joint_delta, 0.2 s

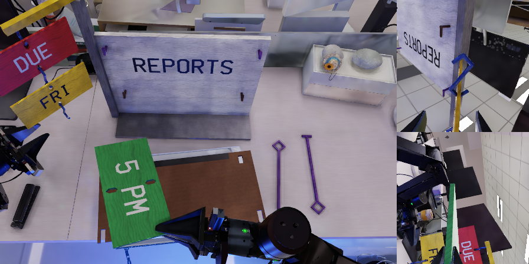R joints 55 54 44 17 -24 -78, 141 21 360, 18 98 9, 15 -12 98, 5. L joints 24 126 59 88 75 156, 466 330 152, 63 -78 7, 78 62 -11, 41. Camera 6 -6 899, 49 -7 -87, -10 -99 3

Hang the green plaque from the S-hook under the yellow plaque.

R475496478521531708495 L533421439452548362489
